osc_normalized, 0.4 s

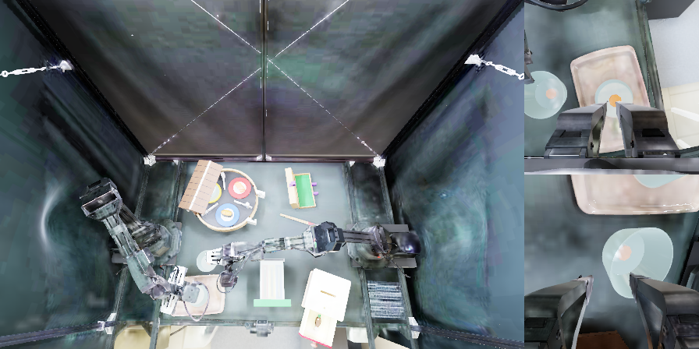R -73 190 75, -4 43 -90, -9 90 43, 35. L -203 270 167, -8 -34 -94, -98 18 2, 8. Camera -221 -1 1245, 42 1 -91, 1 -100 0

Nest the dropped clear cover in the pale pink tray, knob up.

[-0.007, 0.032, -0.063, -0.002, 0.017, 0.011, -0.11, 0.000, 0.000, 0.000, 0.000, 0.000, 0.000, 0.75]
